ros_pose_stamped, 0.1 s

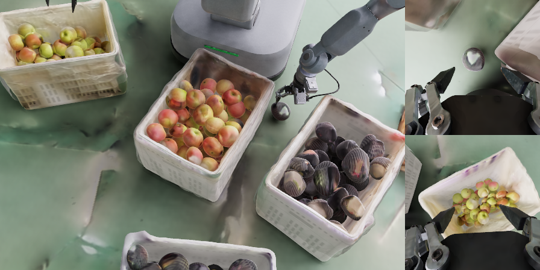R 235 -624 404, 39 -4 -92, 11 -99 9, 101. L 148 344 138, -2 -11 -99, 47 -88 9, 100. Camera 1193 262 1496, -48 -13 -86, -33 94 4
right_pose: {position: {x: 0.2345, y: -0.6245, z: 0.4044}, orientation: {x: 0.978, y: 0.064, z: 0.196, w: 0.032}}
right_gripper: {position: 0.1008}
left_pose: {position: {x: 0.1481, y: 0.3441, z: 0.1382}, orientation: {x: 0.969, y: 0.240, z: -0.023, w: 0.052}}
left_gripper: {position: 0.0998}

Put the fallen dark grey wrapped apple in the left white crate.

right_pose: {position: {x: 0.2348, y: -0.6245, z: 0.4046}, orientation: {x: 0.978, y: 0.064, z: 0.196, w: 0.032}}
right_gripper: {position: 0.1013}
left_pose: {position: {x: 0.1405, y: 0.3435, z: 0.1273}, orientation: {x: 0.968, y: 0.244, z: -0.025, w: 0.051}}
left_gripper: {position: 0.1001}
